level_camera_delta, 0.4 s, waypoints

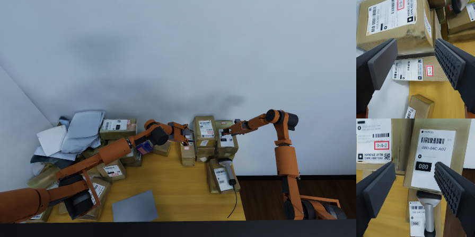R 273 744 549, -22 89 41, 97 19 13, 49. L 76 756 541, 56 74 37, 4 42 -90, 46. Base. Camera 1065, 0 75 66, 100 0 0

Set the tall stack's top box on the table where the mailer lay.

R500500500500500500502 L500500500500500500502 B519499500
